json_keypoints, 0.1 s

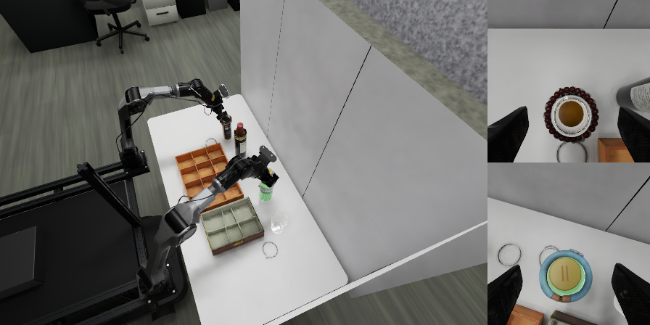R 530 -107 255, 61 23 -76, 34 -94 -1, 82. L 482 313 197, 47 1 -88, 2 -100 1, 82. Camera 246 -579 1133, 20 52 -83, 93 -36 0
{"right": {"points": [457.5, -134.6, 346.3, 513.1, -59.2, 255.5, 547.8, -155.5, 254.5]}, "left": {"points": [425.0, 312.5, 302.6, 482.8, 262.0, 197.1, 480.4, 364.4, 196.5]}}

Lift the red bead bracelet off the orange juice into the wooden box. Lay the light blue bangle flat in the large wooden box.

{"right": {"points": [463.9, -131.8, 344.9, 519.1, -56.3, 254.0, 554.6, -152.1, 253.4]}, "left": {"points": [424.8, 312.3, 302.5, 482.7, 262.3, 197.0, 480.4, 364.0, 196.6]}}
